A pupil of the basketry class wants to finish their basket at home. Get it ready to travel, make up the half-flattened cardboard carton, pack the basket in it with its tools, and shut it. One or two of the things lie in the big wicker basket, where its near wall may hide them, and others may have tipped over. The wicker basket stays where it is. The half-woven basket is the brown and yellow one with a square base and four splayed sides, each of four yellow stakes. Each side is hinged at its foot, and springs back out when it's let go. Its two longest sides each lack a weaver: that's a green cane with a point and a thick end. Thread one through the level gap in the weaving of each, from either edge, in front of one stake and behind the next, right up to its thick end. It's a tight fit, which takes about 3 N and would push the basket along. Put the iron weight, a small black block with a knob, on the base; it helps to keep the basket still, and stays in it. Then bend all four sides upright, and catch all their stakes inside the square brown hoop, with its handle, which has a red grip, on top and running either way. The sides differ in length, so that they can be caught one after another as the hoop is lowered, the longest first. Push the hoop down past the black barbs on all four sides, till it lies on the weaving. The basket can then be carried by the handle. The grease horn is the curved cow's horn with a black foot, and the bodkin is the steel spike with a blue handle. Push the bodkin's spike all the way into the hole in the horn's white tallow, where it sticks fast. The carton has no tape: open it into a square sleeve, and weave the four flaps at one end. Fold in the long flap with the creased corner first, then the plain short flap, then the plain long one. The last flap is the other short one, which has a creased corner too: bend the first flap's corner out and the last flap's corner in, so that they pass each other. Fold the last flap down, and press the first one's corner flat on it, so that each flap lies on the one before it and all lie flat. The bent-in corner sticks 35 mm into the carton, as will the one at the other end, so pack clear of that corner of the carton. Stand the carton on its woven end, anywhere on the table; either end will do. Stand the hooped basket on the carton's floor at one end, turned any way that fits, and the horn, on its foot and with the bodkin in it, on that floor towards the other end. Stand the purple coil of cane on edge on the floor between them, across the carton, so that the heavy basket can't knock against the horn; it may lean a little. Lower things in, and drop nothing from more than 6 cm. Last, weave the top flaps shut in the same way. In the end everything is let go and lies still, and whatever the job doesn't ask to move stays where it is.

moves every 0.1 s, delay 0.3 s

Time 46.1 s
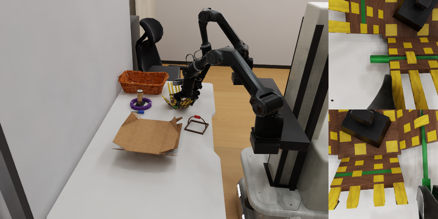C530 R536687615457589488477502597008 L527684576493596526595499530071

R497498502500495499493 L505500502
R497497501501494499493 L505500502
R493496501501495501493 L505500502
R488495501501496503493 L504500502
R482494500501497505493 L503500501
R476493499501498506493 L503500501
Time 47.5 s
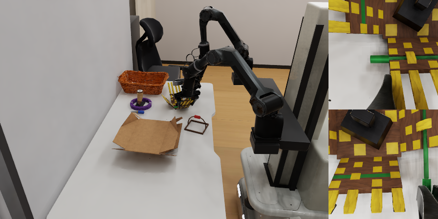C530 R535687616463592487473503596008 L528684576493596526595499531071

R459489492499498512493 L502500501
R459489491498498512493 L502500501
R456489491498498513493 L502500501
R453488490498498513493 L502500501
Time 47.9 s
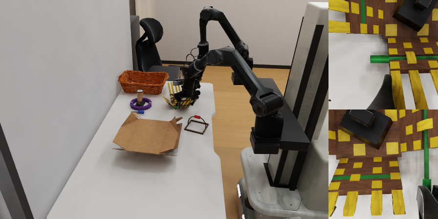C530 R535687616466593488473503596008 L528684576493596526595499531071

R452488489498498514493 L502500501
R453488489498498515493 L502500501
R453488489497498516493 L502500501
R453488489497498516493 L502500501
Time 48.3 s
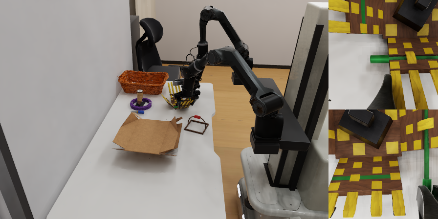C530 R535687616468594488473503596008 L528684577493596526595499531071

R453488489497498516493 L502500501
R453488489497498516493 L502500501
R453488489497498516493 L502500501
R453488489497498516493 L502500501
R453488489497498517493 L502500501
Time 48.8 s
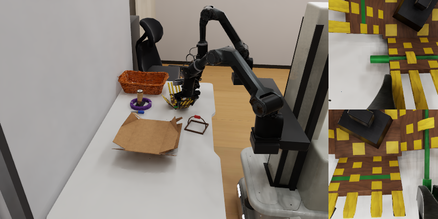C530 R535687616469594489473503596008 L528684577493596526595499531071

R453488489497498517493 L502500501
R453488489497498517493 L502500501
R453488489497498517493 L502500501
R453488489497498517493 L502500501
R453488489497498517493 L502500501
R453488489497498517493 L503500501
R453488489497498517493 L502500501
R500500500500500500493 L502500501
L502500501
R496499499 L502500501
R496500499 L503500501
R497499499 L503500501
R499498499500499499493 L502500501
R500497499 L503500501
R500497499 L502500501
R498498499
R497498499
R497498499
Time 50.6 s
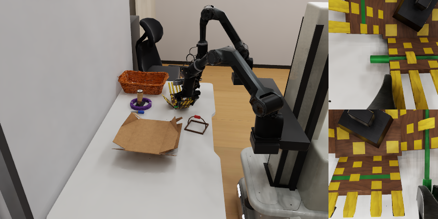C530 R536687616471595489473503596008 L528684577493596526596499529071

R497498499
R496498499
R496498499
R496498499
R496499499
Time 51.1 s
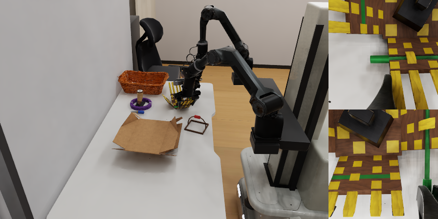C530 R536687616471595489473503596008 L528684577493596526596499529071

R496499499
R496499499
R496499499
R496499499
R497499499
R495497500500500500493
R494495500
R492495500
R492495501501501501493
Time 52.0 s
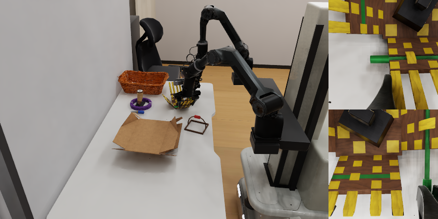C530 R536687616471595489472503596008 L528684577493596526596499528071

R493496502 L494500497
R491496502 L494500497
R490497501 L494500497
R488497501 L494500497
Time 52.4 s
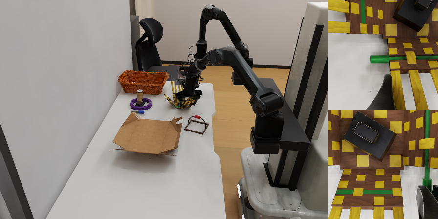C530 R534686615472595488472504596008 L531684578494596526596499527071

R488497501 L494500497
R490497502 L495500497
R493497502 L495500497
R495497503 L496500498
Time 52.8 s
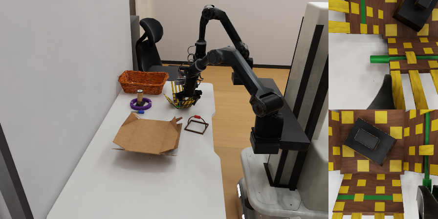C530 R532686614472595489472503596008 L531684578494596526596499527071

R495497504 L496500498
R496497504 L497500498
R496498504 L497500498
R497498504 L498500499
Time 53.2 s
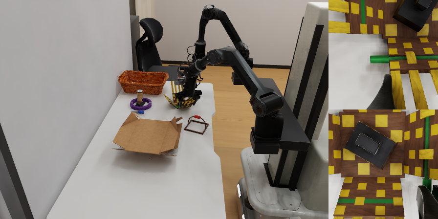C530 R531686614472595489472503596008 L530684578494596526596499528071

R497498503 L498500499
R498498502
R499499502
hold
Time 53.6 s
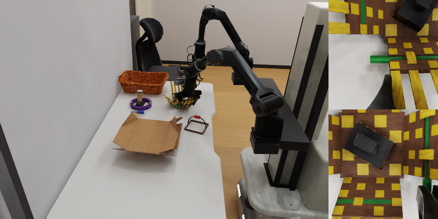C530 R531686614471595489472503596008 L530684577494596526596499528071

hold
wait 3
R498500500
R495500499
R495500499
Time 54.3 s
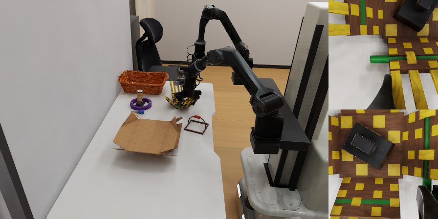C530 R530685614471595489471502596008 L530684577494596526596499528071

R495500497
R495501496
R497501497
R498501497 L502500500
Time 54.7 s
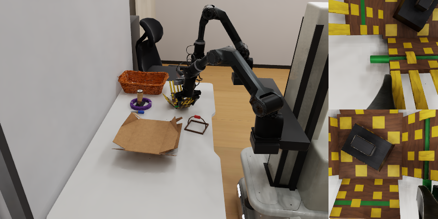C530 R529685614470595489471502596008 L529684578493596527596499529071

R499501498 L502500501
R498501498 L502500501
R498501498 L502500500
R498501498 L502500500
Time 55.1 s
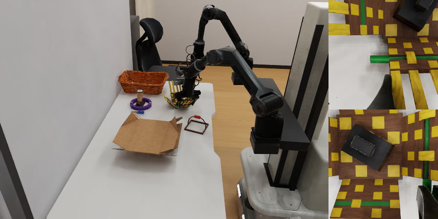C530 R529685614471595490471501596008 L529684577493596527596499529071

R499501498 L502500500
R499500498 L502500500
L502500500
L502500500
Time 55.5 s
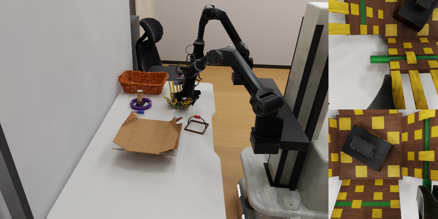C530 R528685614471595490472502596008 L529684577493596527596499529071

L502500500
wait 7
R499500500499500500533 L501500500500500500529
R499500499499500500533 L501500500500500500529
R502501500500500499523 L500500500500499500523
R514505503502499495500 L488499499502493500505
R516506504503499494500 L484498498503491500500
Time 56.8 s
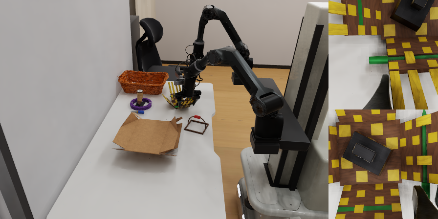C530 R524684613466593488474503596036 L533684577495597525598499522095

R515506503502499495500 L485498498502492500500
R514505503502500495500 L489498499502495501500
R510504502501500496500 L493499500501497501500
R505503501 L497499502
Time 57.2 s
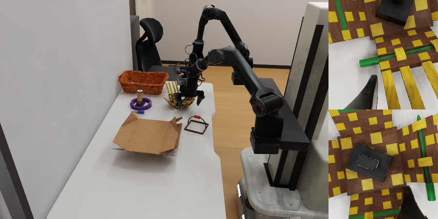C530 R525684613467594488472502596040 L532684577495597525597499526098

R506495501 L499492500
R508489502 L500484499
R514473504500501501500 L501468497
R519462507501502501500 L503457494
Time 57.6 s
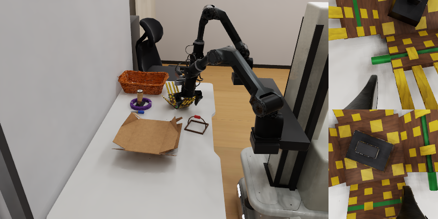C530 R527685614470595489472502596040 L530684577494596525596499529098

R496462502505510502500 L496452484499498501500
R470468496508517502500 L490451475499496502500
R452476477507523503500 L475464461499491505500
R446480462504527503500 L462475450498487507500
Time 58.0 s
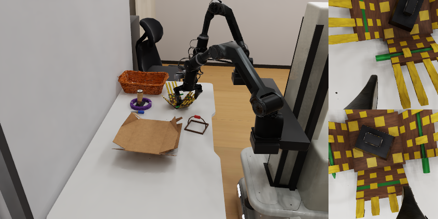C530 R531674615469595491475500597040 L529670577492596528596500529098

R458485446500528502500 L456486441499485509500
R471489437498527501500 L455492438501485510500
R490493431495525497500 L461493435503485510500
R500495430494523495500 L467493433504486510500
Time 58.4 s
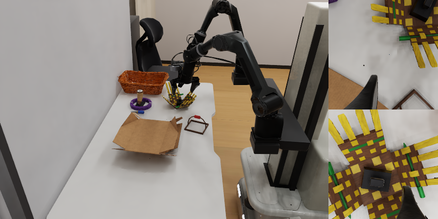C530 R514667603465593506499493600040 L519659563481595525591507541098

R511496429493519493500 L476492431505487510500
R518496429493517492500 L484492429506488509500
R526495431493514490500 L497493429508489507500
R531495433493513489500 L508494429509490506500
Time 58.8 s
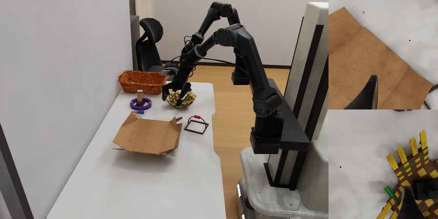C530 R512664579470595509522498597040 L506656540466591524581515557098

R536495436493511488500 L524496435511492503500
R540495437494510487500 L536498440513493501500
R539495445495508488500 L545500453514494498500
R536494453496506489500 L548500463514495497500
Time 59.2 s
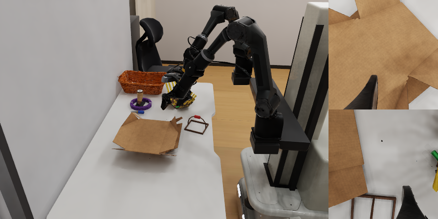C530 R521662556482598504535503594040 L508654515457586527572515568098

R530495464497505491500 L540501477511497496500
R525496471497504493500 L531501486508499497500
R515499483498503495500 L517500494505499498500
R507500492499502498500 L508500498
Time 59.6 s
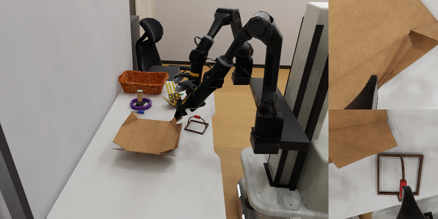C530 R533660539494600500541503591040 L523653500457582537567502574098

R501501497 L503501500
R499501498 L502502500
R499501498 L502502500
R499501498 L502502500
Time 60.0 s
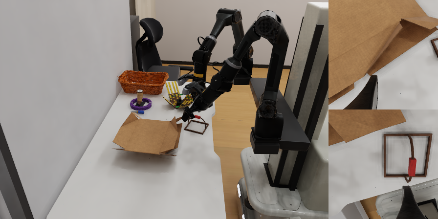C530 R536659535497600498543503590040 L526652499457581540567498574098

L501502500
hold
hold
hold
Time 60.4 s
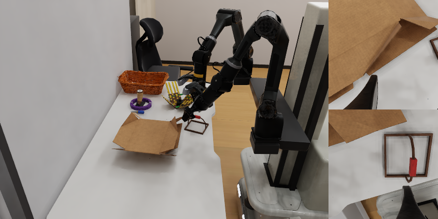C530 R536659535497600498544503590040 L527653499458581540567498574098

hold
hold
hold
hold
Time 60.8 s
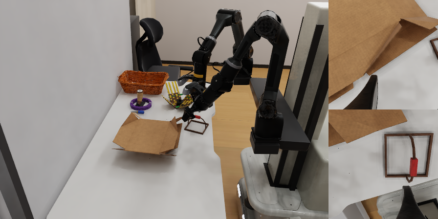C530 R536659535497600498544503590040 L527653499457581540567498575098

R501507501
R501514502
R503529503
R503541504500499500500
R502542503
R500538502
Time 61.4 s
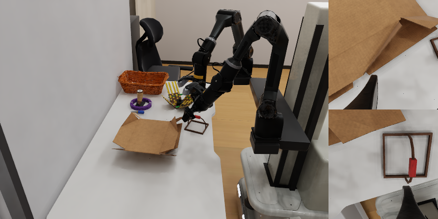C530 R537663535499600499544501590040 L527653499458581540567498575098

R498529501
R497523500
R497514501
R497507501
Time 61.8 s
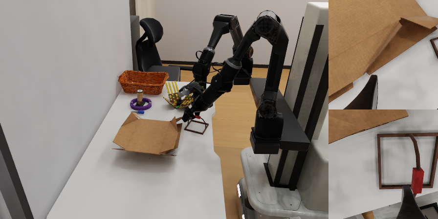C530 R539676536500600500543501590040 L527653499458581540567498575098

R497503501
R497502502
R497502502
R498502502
